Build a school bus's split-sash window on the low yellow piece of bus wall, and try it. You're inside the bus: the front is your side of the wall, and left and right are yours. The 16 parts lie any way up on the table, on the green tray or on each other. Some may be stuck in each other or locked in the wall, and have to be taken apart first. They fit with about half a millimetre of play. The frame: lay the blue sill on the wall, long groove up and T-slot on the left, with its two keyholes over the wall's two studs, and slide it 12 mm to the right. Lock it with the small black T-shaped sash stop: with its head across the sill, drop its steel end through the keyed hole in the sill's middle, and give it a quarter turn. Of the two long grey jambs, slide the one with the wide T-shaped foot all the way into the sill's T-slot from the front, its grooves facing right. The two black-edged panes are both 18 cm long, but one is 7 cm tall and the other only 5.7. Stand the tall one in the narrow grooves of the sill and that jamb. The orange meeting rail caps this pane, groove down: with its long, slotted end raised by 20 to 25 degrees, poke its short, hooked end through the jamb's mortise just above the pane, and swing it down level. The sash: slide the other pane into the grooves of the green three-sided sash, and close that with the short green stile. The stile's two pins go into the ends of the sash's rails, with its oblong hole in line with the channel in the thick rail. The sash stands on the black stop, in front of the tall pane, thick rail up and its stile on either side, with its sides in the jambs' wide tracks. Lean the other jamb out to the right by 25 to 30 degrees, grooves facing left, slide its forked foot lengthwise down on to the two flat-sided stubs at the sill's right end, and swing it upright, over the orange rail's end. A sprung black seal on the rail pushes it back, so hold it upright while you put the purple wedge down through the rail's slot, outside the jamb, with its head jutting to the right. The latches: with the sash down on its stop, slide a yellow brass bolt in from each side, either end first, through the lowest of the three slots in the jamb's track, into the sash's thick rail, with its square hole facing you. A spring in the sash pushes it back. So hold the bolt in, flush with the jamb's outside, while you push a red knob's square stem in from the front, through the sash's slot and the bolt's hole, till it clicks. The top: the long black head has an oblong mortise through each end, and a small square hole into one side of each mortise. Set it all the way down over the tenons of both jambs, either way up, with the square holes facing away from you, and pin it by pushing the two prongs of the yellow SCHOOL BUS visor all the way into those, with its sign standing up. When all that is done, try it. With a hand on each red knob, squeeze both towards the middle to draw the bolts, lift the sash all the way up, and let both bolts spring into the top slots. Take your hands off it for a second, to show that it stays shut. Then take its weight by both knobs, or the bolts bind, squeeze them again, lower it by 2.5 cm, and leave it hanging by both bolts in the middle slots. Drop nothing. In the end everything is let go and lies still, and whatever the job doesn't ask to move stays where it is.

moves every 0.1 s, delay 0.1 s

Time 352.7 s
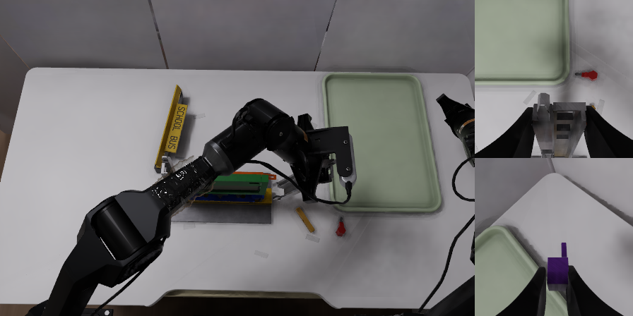C568 R631707355532572561568528432014 L547684316555584499498500400036

R490520471490517516490
R486520471490516517490
R483520471490515517490
R478519471490515518490
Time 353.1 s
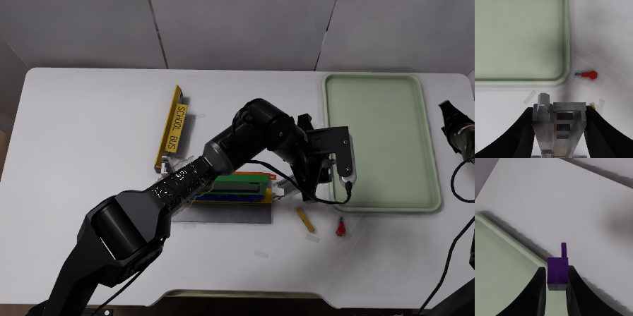C568 R627711346528583549548532418014 L547684316555584499498500400036

R475519471490514518490
R471518472490514519490
R469517472490514520490
R466515473489513520490
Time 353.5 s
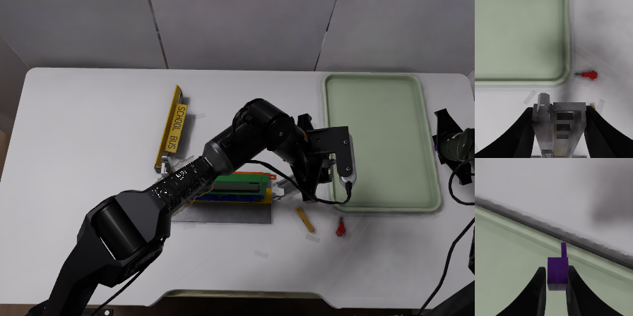C568 R619715339517591537528532409014 L547684316555584499498500400036

R463513473489512521490
R460511474489511521490
R458510475489511522490
R456507476490510522490
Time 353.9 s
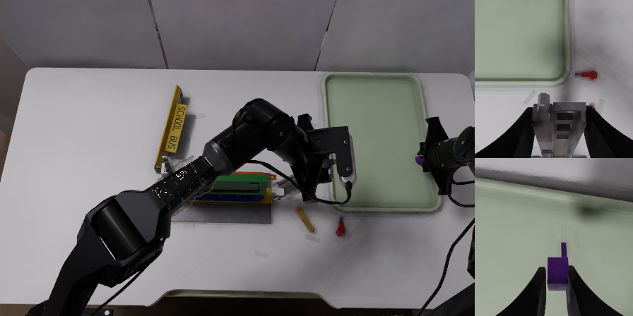C568 R606717332500596527509527404014 L547684316555584499498500400036

R454505477490510523490
R453502478490509523490
R452499480490509523490
R466500484492506516490
